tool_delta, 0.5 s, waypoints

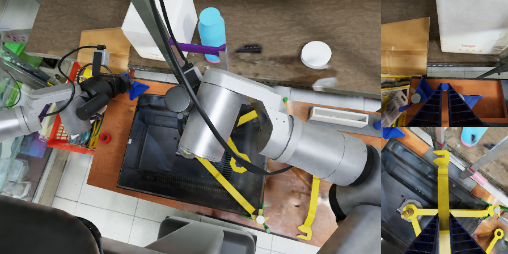R -66 620 196, -15 93 35, 90 -2 44, 18. L -378 750 396, 13 70 70, 98 0 -19, 11. Camera 854, -19 95 25, 98 20 0

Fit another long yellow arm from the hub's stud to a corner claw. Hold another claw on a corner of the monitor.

R588384584509499485482 L500500500500500500489
